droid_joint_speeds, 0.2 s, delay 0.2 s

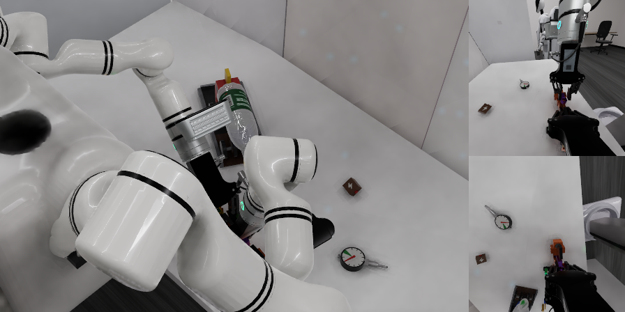R joints 22 107 -113 -104 -135 -89 328, 266 -94 74, 8 32 -94, -98 21 -1, 23. L joints -40 -115 110 48 92 67 -84, 278 -56 58, -15 -75 -64, -98 20 -1, 8. Camera -194 -531 1012, 47 46 -75, 70 -71 0

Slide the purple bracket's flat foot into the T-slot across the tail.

[0.04, -0.06, 0.09, -0.11, 0.09, -0.12, 0.06, 0.63, 0.00, 0.00, 0.00, 0.00, 0.00, 0.00, 0.00, 1.00]
